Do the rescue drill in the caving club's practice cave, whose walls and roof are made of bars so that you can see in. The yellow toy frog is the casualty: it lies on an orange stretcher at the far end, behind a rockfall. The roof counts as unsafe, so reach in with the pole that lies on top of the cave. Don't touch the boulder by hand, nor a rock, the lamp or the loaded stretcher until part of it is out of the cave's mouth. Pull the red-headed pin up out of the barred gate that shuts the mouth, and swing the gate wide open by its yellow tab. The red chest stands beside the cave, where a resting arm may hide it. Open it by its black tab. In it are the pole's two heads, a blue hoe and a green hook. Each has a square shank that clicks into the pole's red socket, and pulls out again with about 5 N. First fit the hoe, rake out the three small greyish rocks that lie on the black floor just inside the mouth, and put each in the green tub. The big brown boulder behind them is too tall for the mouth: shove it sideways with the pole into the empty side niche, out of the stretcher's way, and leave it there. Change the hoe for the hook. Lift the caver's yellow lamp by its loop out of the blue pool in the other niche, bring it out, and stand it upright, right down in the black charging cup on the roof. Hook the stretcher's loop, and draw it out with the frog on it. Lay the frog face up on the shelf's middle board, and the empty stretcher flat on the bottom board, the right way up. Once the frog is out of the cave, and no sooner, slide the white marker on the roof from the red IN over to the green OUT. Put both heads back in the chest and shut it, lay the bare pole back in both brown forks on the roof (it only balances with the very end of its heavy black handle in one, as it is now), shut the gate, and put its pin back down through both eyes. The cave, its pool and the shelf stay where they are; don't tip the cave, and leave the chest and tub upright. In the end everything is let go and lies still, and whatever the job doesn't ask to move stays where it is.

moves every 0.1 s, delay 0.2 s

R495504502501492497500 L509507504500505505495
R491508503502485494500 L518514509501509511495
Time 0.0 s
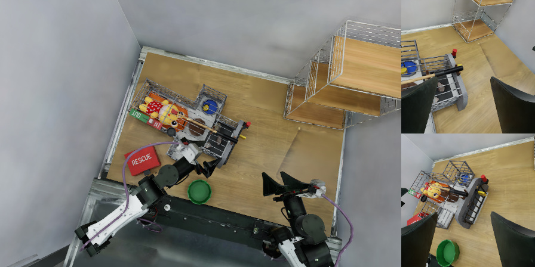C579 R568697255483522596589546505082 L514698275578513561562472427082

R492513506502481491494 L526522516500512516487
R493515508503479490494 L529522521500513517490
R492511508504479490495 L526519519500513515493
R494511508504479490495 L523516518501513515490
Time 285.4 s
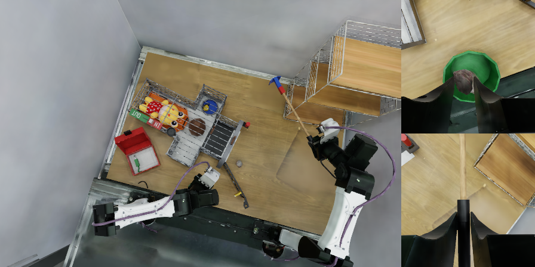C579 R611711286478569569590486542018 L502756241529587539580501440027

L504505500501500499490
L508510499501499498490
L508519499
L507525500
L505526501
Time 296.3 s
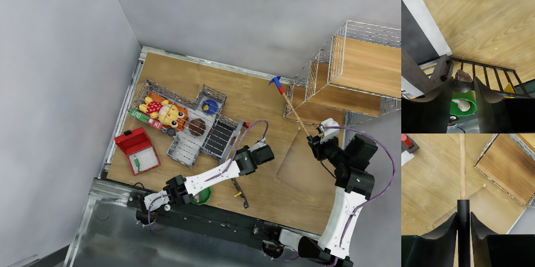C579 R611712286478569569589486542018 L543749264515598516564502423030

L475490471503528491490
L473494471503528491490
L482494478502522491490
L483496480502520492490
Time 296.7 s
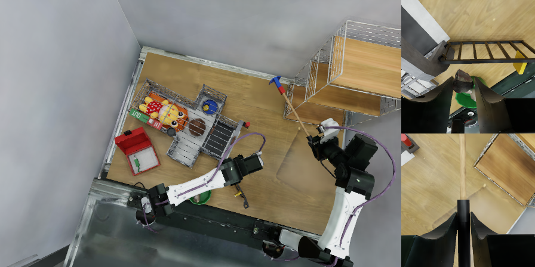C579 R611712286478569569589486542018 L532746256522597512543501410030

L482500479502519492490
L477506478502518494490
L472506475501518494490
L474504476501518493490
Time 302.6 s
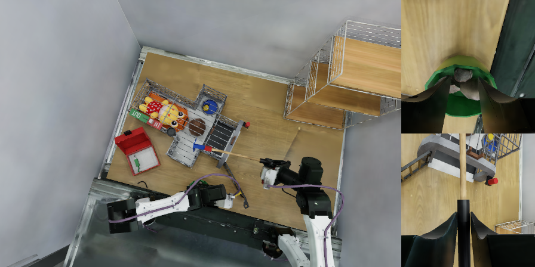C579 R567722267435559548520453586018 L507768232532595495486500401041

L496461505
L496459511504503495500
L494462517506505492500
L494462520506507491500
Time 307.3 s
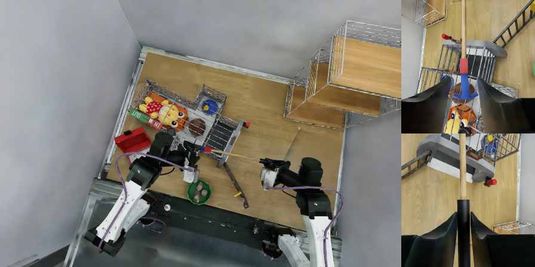C579 R567722267434559548518451585018 L503713275590544507482551416041

L501503502
L501503502
L501503502
L501503501
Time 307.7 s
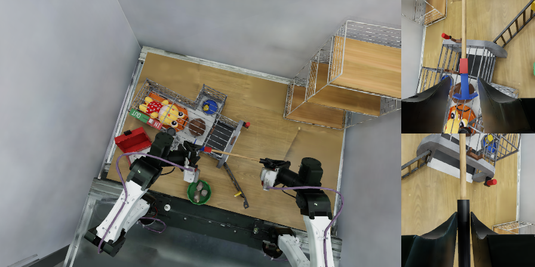C579 R567722267434559548518451585018 L503714275590544507482551416041

L501503501
L501503501
L500502501
L500502502
L500502501
L500502501
L500502501
L500502501
L500502501
L500502501
L503504504
L505505507500500499500
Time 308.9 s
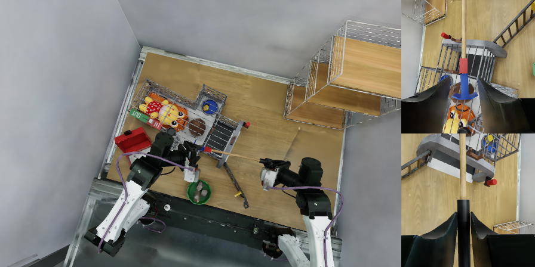C579 R567722267434559548518451585018 L503714275589544508482550415041

L506509509
L505512509
L504507506
L503505506
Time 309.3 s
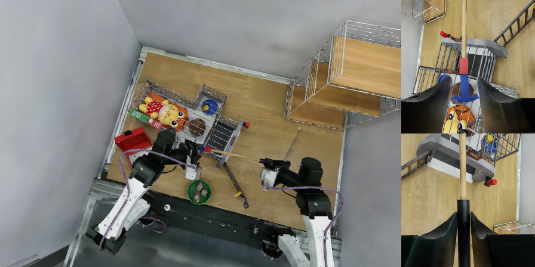C579 R567722267434559548518451585018 L504716276589545507483549415041

L502503506
L502505506
L501506505
L502506505
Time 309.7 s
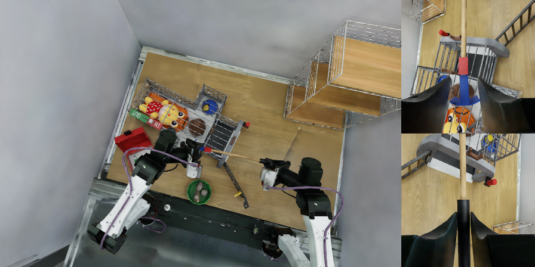C579 R567722267434559548518451585018 L505719278589545507483549415041

L501505505
L501504505
L500501504
L500499503
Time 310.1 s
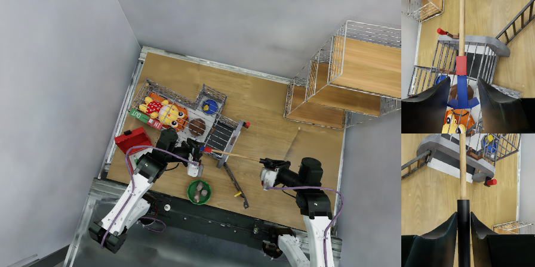C579 R567722267434559548518451585018 L505722279589545507482549414041

L499497502
L499497502
L499497501
L499497501
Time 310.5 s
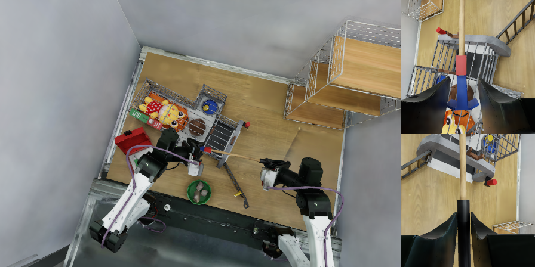C579 R567722267434559548518451585018 L506723279589545507483549414041

L499497501
L499497501
L499497501
L499497501
L500498501
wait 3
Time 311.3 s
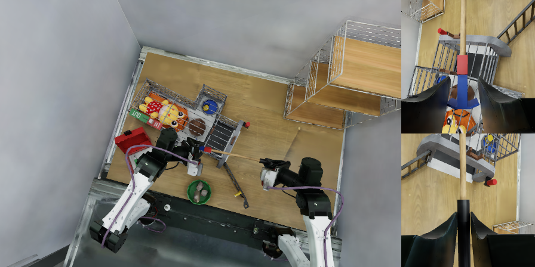C579 R567722267434559548518451585018 L505723279590544507483549415041

L500499500500500500460
L500499500500500500460
L500500500500500500471
L500500500499500500487
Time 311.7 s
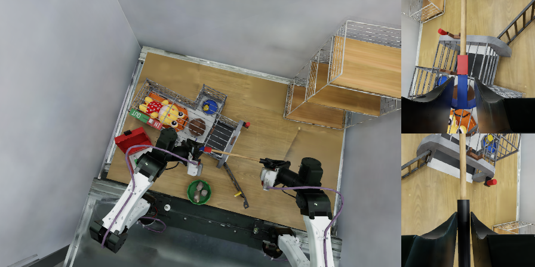C579 R567722267434559548518451585018 L505722279590544507483550415021

L500500500499500500487
L500500500499500500487
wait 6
R505502500499503499490 L494505502500497503490
R510504501498505497490 L489509505499495506490
R515506501498507495490 L485509508499493506490
R520508501497509493490 L482509511500492507490
R520508501497509493490 L479509513500491507490
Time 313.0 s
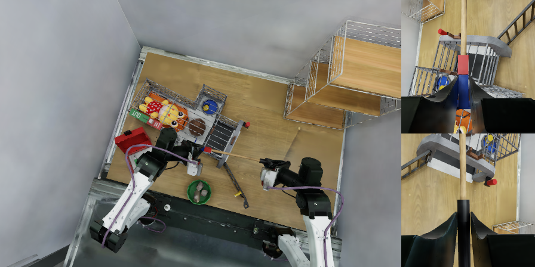C579 R567722267434559548518451585018 L505723280590543507483549415014

R522509501497509492490 L477509513500491507490
R513505500498506496490 L483504507500496504490
R502501499499501500490 L492497498501502500490
L498495495501504499490
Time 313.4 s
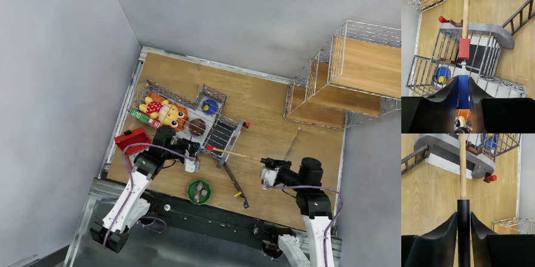C579 R568723268437561549519451585018 L500725283587547512486548413014

R495498498500498502490 L499491492501506496490
R493497498500497503490 L499488491501507495490
R493496498500497503490 L498488492501507495490
R495497499500498502490 L497489493501506496490
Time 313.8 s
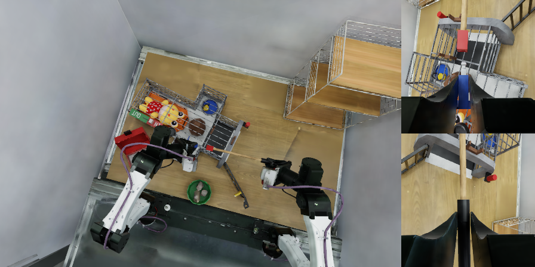C579 R568722267437560549519451585018 L498725283587547512485548413014

R497498499 L496489494501505497490
R498498500 L495490496501504497490
L494491496501503498490
L494492496501503498490
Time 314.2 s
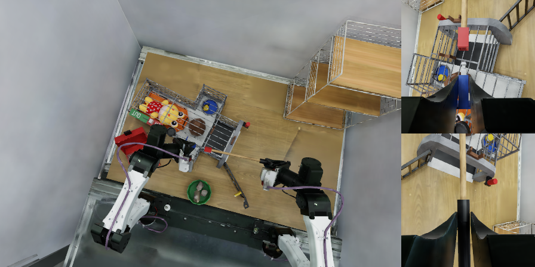C579 R567722267435559548518451585018 L497725283589546509484548414014

L497491495500503498490
L499491495500503498490
L501491495500503498490
L502491495500503498490
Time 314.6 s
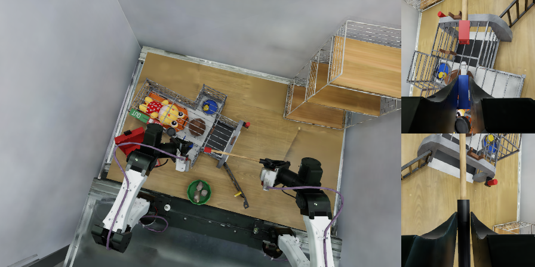C579 R566722267434559547518451585018 L494725283589545509484549414014

L502491496501503498490
L502491496501502498490
L502491496
L502492496
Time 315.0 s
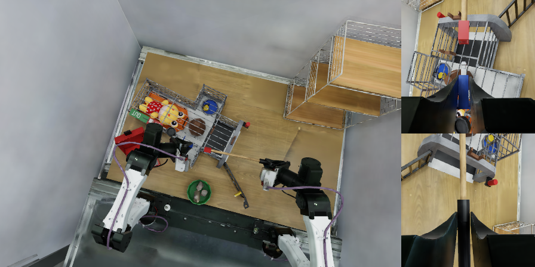C579 R566722267434559547518451585018 L494725283589545508483549414014

L502492496
L502491496
L502492496
L502491496
L502491496
L502492496
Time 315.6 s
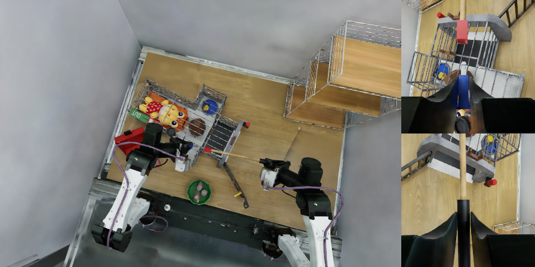C579 R566721267434558548518451585018 L494725283589545508483549414014

L502491496
L502491496
L502492496
L502491496
L502492496
L502492496
L502491496
L502491496
L502492496
L502491496
L502491496
L502492496
R510506492496506501490 L499483495497498499490
R520511483492512503490 L496474495494494500490
R531514475490519503490 L491473496491487500490
R539515467489523503490 L486479498490481501490
R531513471491519502490 L485491497490482502490
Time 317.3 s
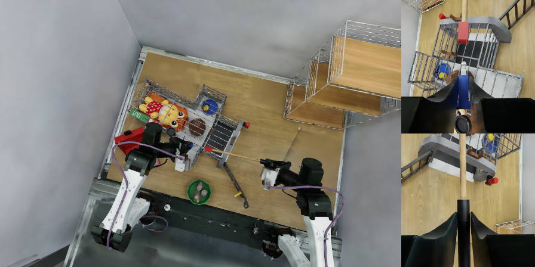C579 R568722266436559549522454586018 L494721283589545509485548413013

R530513472491520503490 L482496497489480503490
R530515472490521503490 L480500498488478504490
R534517470489525504490 L477503498486475505490
R535514469490527504490 L476503496485474505490
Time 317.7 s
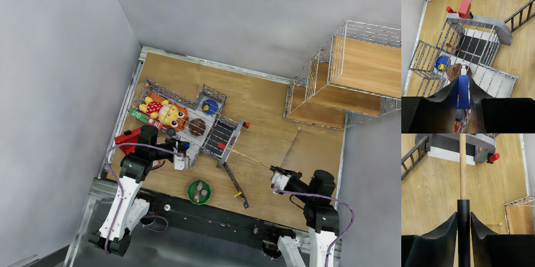C579 R577722259443560556538458583018 L491717282587546517496542409014

R530512471490526504490 L475503495485473505490
R527513474490526504490 L474503496485472505490
R524520477489523505490 L473502497485472505490
R522527479488520506490 L474500497486472505490
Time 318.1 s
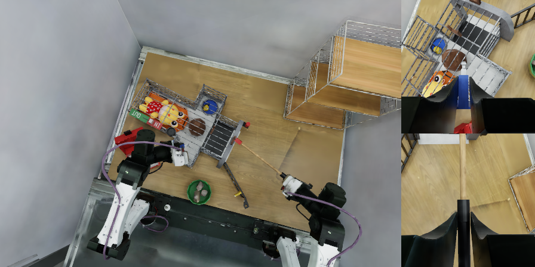C579 R587723252456561565558464573018 L486718282580552529514531406014

R516537483487512507490 L474498498487472505490
R509544487488504508490 L474495498488472505490
R504549491489498508490 L474495497488472505490
R501551493490494508490 L474495496488472504490
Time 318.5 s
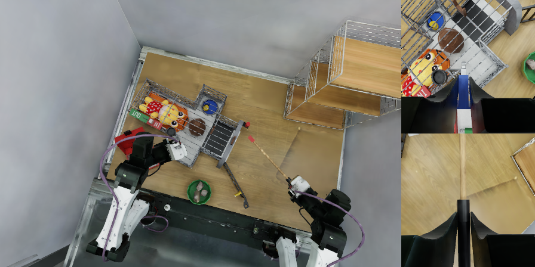C579 R594727246466565568574474562018 L479720281568562539537518409014

R499549495492492508490 L475496496488472504490
R499546497494491507490 L475497496488472505490
R499545499495491507490 L475497497488472505490
R499545499496492508490 L474497498488472505490
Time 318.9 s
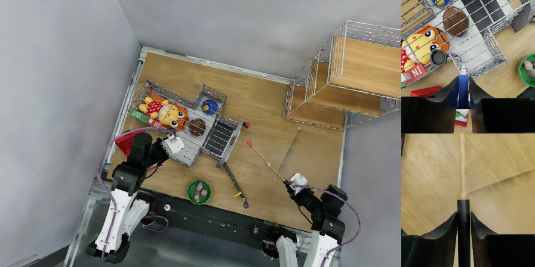C579 R595741244460571558574488566018 L473719280555570546556509418014

R500544499496493507490 L474498498489472505490
R501543499495494506490 L474497497489472505490
R499529499498495504490 L474497498490472505490
R497517499500496504490 L474497499491471505490
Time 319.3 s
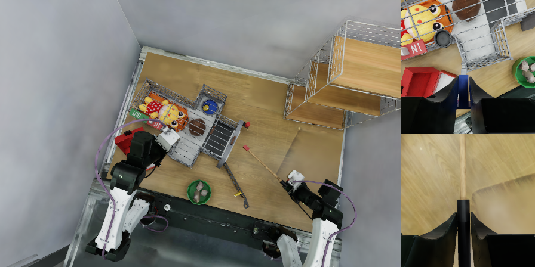C579 R597754244453573550571498570018 L467720279541578548573503432014

R496508496502498503490 L474499499492471504490
R495506495501498503490 L473500499493471504490
R494506494500499504490 L473503500495470503490
R493506493500499504490 L473505501496470503490
